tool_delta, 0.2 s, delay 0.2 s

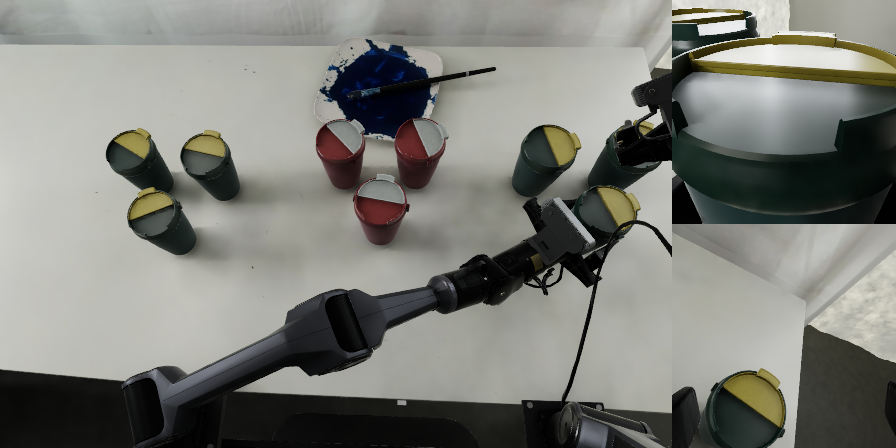R 408 572 387, 24 57 78, 86 -50 11, 99. L 362 767 307, 87 18 47, 47 0 -88, 78. Camera 843, -8 92 39, 100 8 0

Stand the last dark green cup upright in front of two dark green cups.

R500500500500500500501 L500504499499500500482
